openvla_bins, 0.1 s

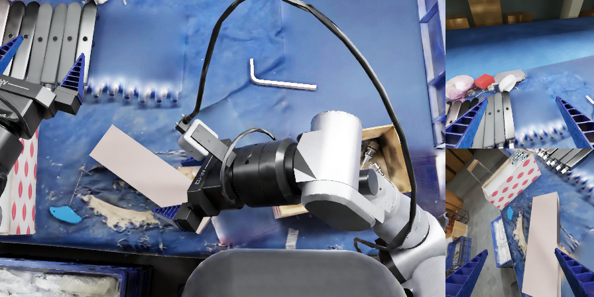R -83 61 730, -81 10 58, 37 -68 63, 103. L -266 -152 689, 31 -85 42, 95 29 -11, 103. Camera 865, -4 -19 -98

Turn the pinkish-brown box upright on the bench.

119 130 135 134 141 126 255 128 128 128 128 128 128 255
